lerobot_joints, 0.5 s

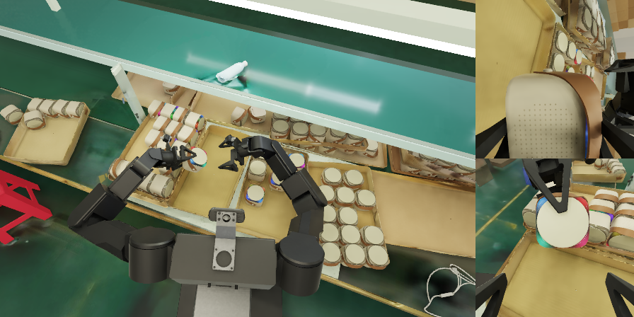R joints -50 15 44 -80 -68 50 58, 441 61 308, -7 88 -47, 100 8 -1, 99. L joints 36 -54 -36 109 122 35 -45, 438 197 282, 36 -75 -56, 5 -59 81, 72. Camera -130 -40 1279, 50 3 -86, 6 -100 0
{"right_j1.pos": -50.0, "right_j2.pos": 15.2, "right_j3.pos": 43.8, "right_j4.pos": -79.8, "right_j5.pos": -67.9, "right_j6.pos": 50.5, "right_j7.pos": 58.3, "right_grip.pos": 99, "left_j1.pos": 36.3, "left_j2.pos": -54.5, "left_j3.pos": -36.2, "left_j4.pos": 109.2, "left_j5.pos": 122.5, "left_j6.pos": 35.1, "left_j7.pos": -44.5, "left_grip.pos": 72}

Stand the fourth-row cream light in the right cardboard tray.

{"right_j1.pos": -50.0, "right_j2.pos": 15.2, "right_j3.pos": 43.8, "right_j4.pos": -79.8, "right_j5.pos": -67.9, "right_j6.pos": 50.5, "right_j7.pos": 58.3, "right_grip.pos": 100, "left_j1.pos": 30.9, "left_j2.pos": -49.3, "left_j3.pos": -28.1, "left_j4.pos": 112.9, "left_j5.pos": 120.4, "left_j6.pos": 39.2, "left_j7.pos": -44.8, "left_grip.pos": 31}
